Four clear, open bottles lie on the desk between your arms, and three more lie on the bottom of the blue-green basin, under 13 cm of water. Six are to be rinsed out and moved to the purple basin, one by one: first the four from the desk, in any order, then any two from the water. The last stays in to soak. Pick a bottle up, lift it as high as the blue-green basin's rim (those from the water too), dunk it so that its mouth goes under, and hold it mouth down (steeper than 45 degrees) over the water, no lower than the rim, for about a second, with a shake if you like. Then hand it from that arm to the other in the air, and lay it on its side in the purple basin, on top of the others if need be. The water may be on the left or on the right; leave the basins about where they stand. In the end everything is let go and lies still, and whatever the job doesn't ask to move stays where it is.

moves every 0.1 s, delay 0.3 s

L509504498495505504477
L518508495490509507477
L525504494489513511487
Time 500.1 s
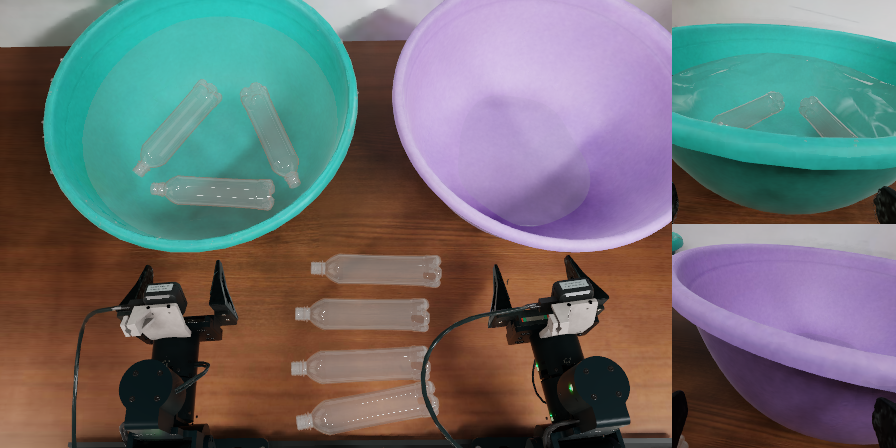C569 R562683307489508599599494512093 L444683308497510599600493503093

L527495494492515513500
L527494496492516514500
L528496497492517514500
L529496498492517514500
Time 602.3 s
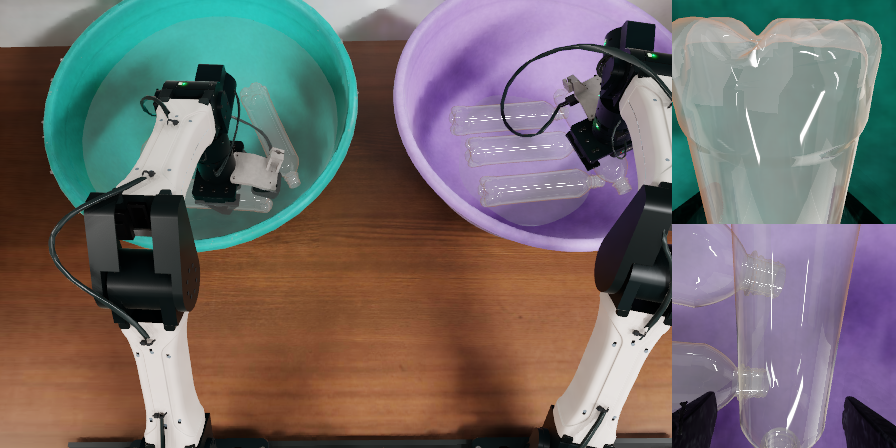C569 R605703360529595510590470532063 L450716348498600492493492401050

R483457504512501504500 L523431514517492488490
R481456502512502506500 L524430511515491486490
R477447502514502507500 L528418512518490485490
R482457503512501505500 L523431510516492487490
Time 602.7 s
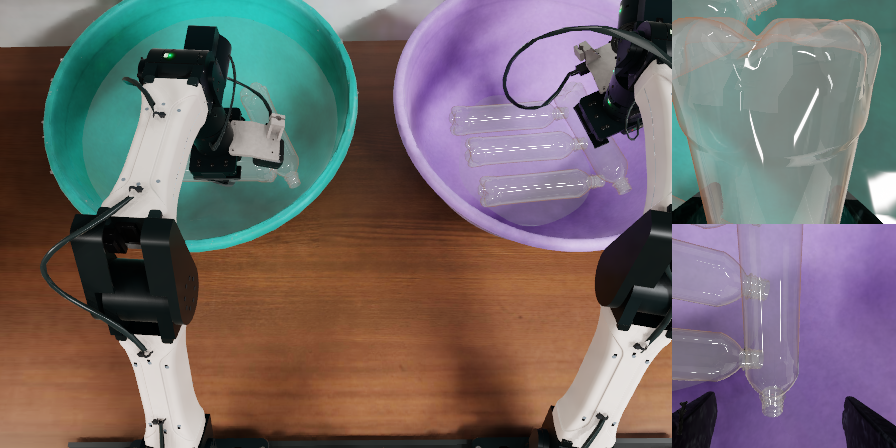C569 R601685362527594521590467528063 L454697352503600504498504400050

R481454502513501505500 L523428507517492487490
R480454501513501506500 L524425505516491485490
R483466501510501505500 L520438505514493488490
R488477501507500503500 L514455503511495490490
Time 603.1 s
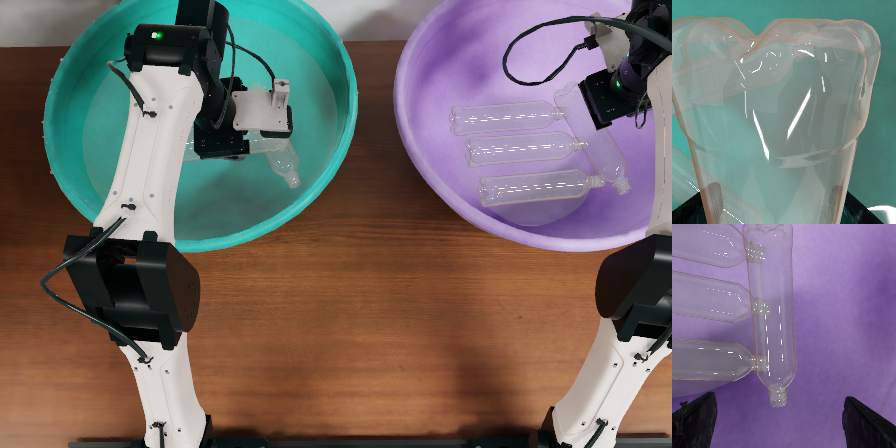C569 R596671363523592532592469522063 L460682355511598515506514401050

R493491499503500502500 L508474498506497493490
R495498499 L505478497505498495490
R496499499 L504478498505499496490
R496499499 L504479498505500496490
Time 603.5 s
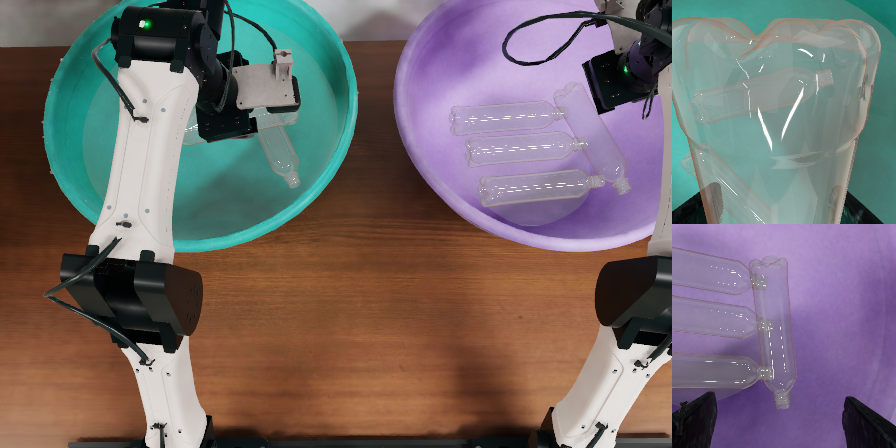C569 R593661363521589541594470518063 L465670357517595525514522404050

R496499499 L504479498505500496490
R497499499 L503484498504500497490
L501490499503500499490
L500497500
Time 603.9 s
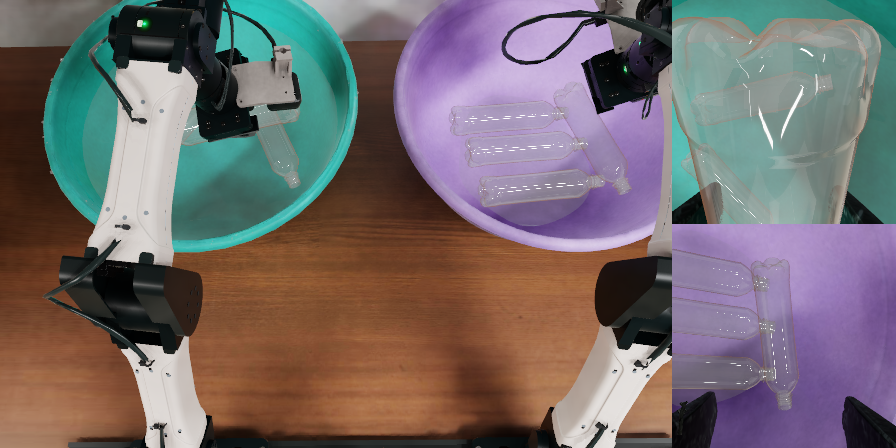C569 R592661363520589541594471518063 L466668357519595526515523404050

R500502499
R500502499 L499502501
R500502499 L499502501
R500502500 L499502501
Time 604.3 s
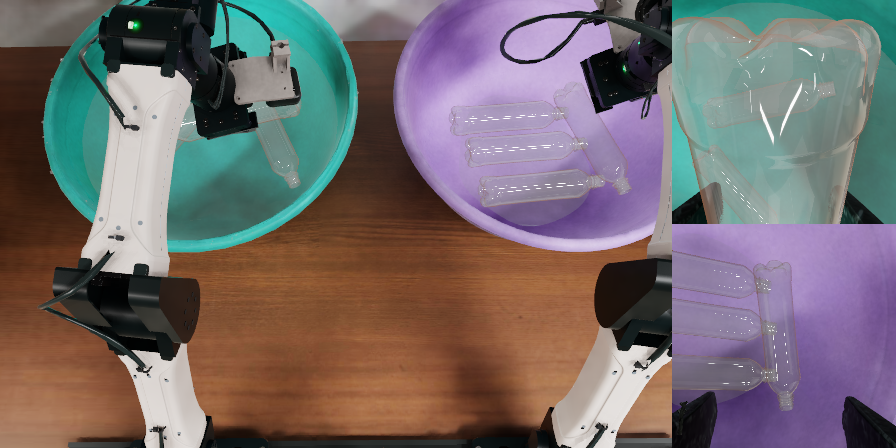C569 R592661363520589542594471518063 L466664356521593529516526405050

L499502501
L499502501
L499502501
L499502500
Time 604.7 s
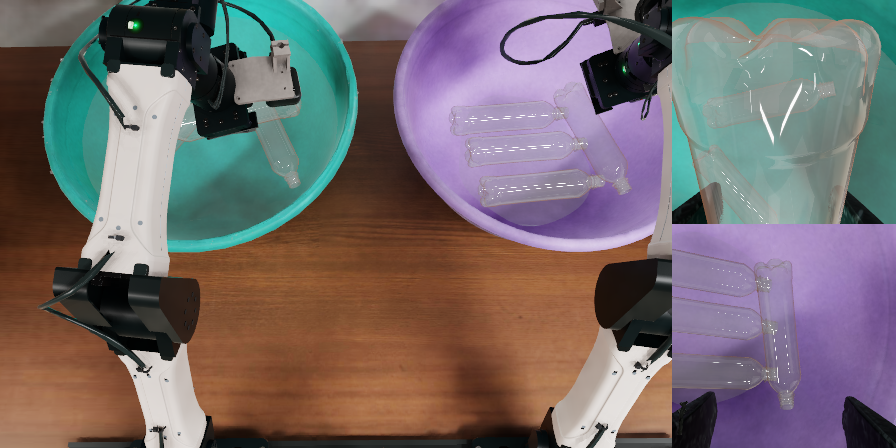C569 R592661363520589541594471518063 L466664356521593529516526405050

L499502500
L499502500
L499502500
L499502500
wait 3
R487499499502497505529 L503504502501497494490
R473498498505493510528 L507505505502494487490
R462496497507491514516 L511504502501491481490
R456493496508489517500 L513499500502490477490
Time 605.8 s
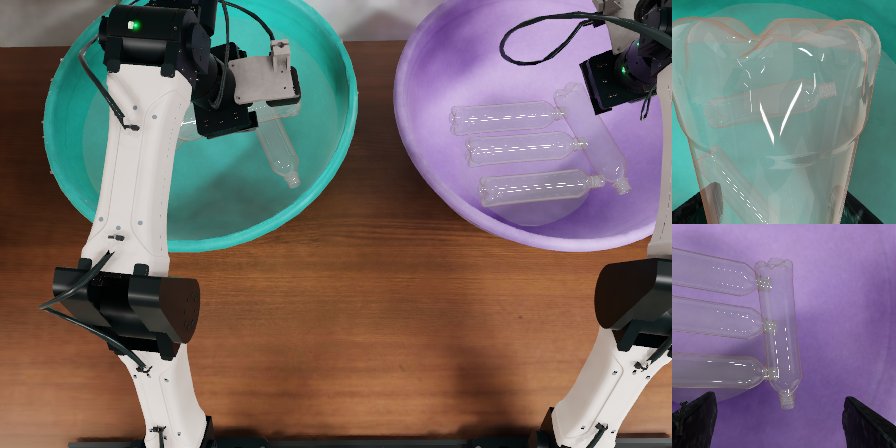C569 R591661363519589541594471518069 L466664357521593530516527405050

R455494496508489518500 L513497499502489475490
R455497497508488519500 L513498498501489474490
R454499496507488519500 L514499498499490473490
R454499495507488519500 L513500498499490473490
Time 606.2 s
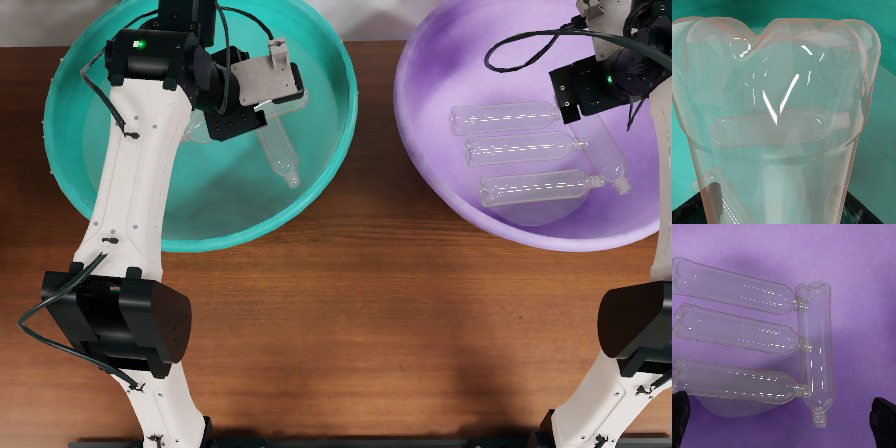C569 R581660362505587549595481524090 L469668360532587537527530408050

R453497495507488519500 L513499498499490473490
R453496494506487520500 L513499497499490473490
R453496494506487520500 L513498497499490474490
R453497494506487520500 L513498497498490474490
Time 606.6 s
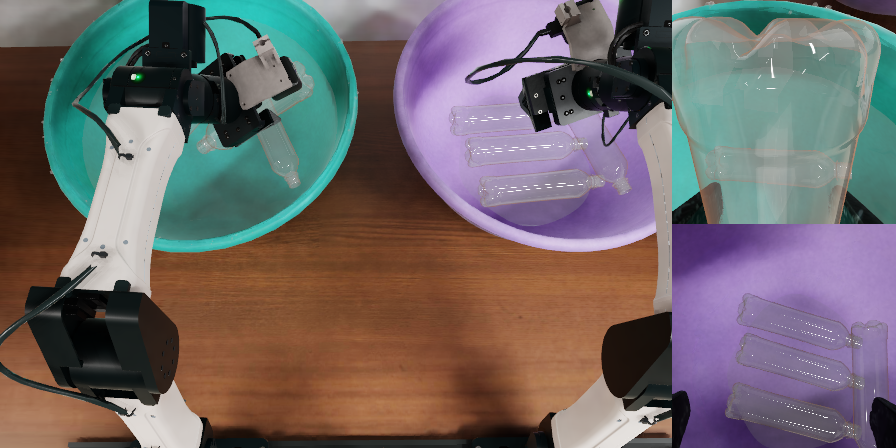C569 R568660361484581557594495534090 L473670363547575546542527414050

R453497493505487520500 L512500497497490474490
R454497492505487521500 L511501498497490474490
R455496491505487520500 L510511496495492477490
R455496490504486520500 L509519495494494479490
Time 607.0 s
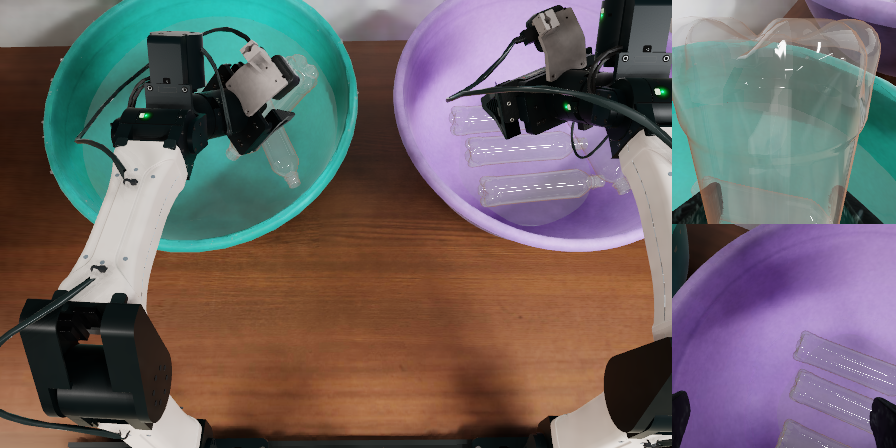C569 R554658360463570561589508546090 L477670365557560557557521420050

R454496490504486519500 L507515494494497486490
R455497489504487519500 L505508494493499491490
R456498488504488519500 L503500496496500494490
R457498487503488518500 L503498498498501496490
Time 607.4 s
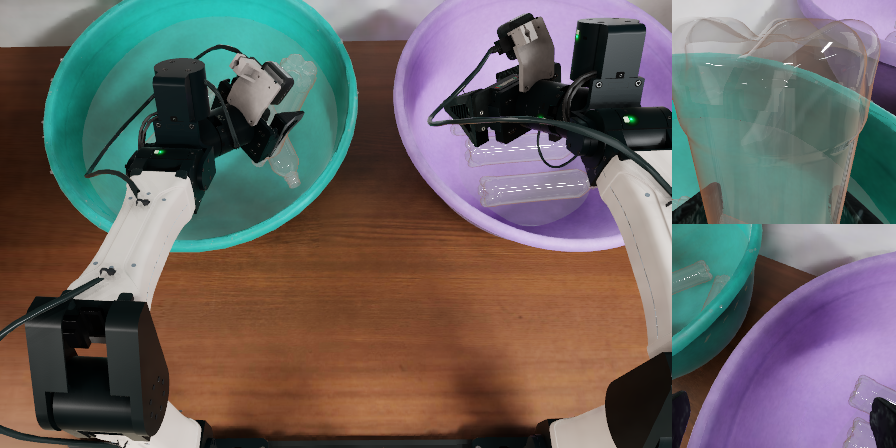C569 R540657359443555561579518558090 L479674366562546563567510427050

R458499487502488517500 L501486497498502495490
R459499488502489517500 L499474497499503494490
R460500488502489517500 L497460499500504493490
R461502488501489516500 L494445503504504492490
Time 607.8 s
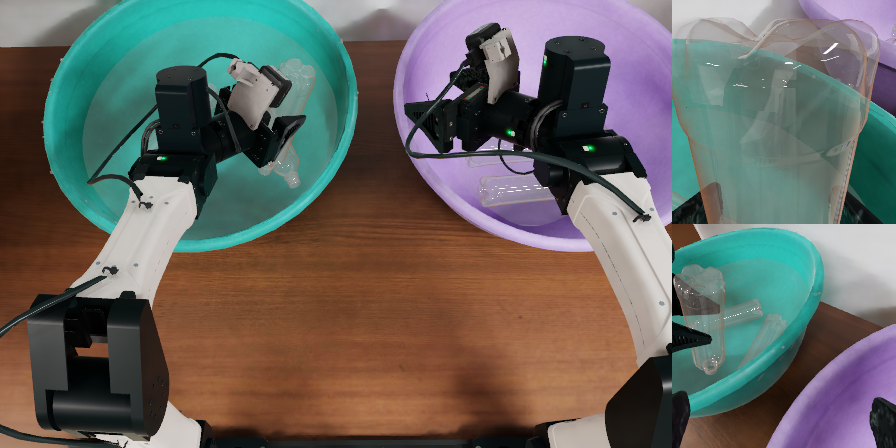C569 R525655357427536558567524570090 L480676365563546562569504427050

R461505489500489515500 L493441502505504492490
R461510492498488515500 L494443500504504492490
R461517496496488514500 L494446499503504493490
R461523498494489512500 L494446500503504493490
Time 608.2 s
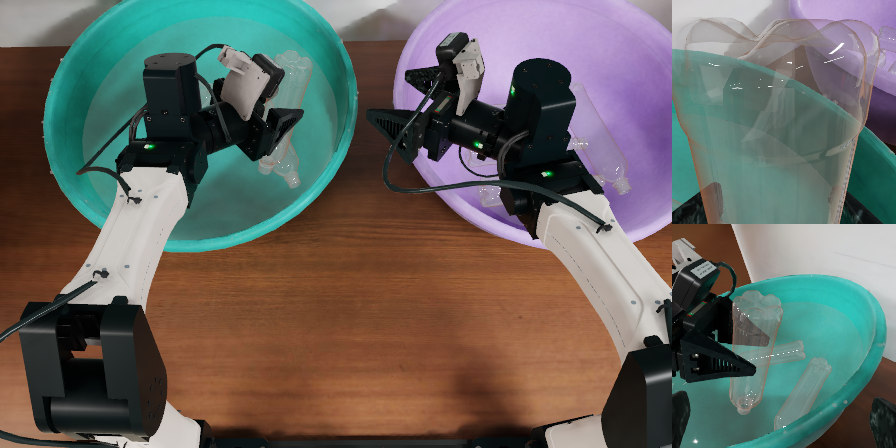C569 R512650353416514552553525581090 L479668364568544559567497425050

R461522500494489511500 L493446500504504493490
R461519502494490510500 L493448500504504492490
R462518508493493507500 L493452499502504492490
R462512513494495504500 L494455499501504492490
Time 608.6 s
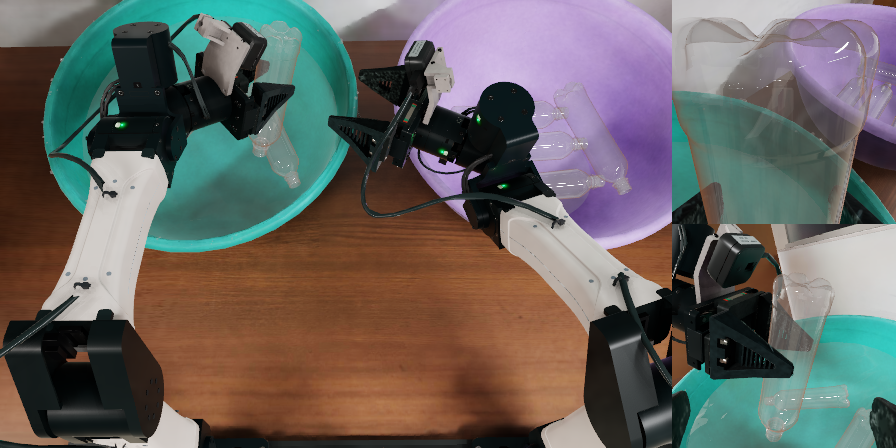C569 R498647350409494540538525589090 L478654364572540557564494424050

R463503517497498503500 L496469501501504494490
R465498521 L497487503499503496490
R469501523499503501500 L497501505497502498490
R473505523498504500500 L497504506497501498490
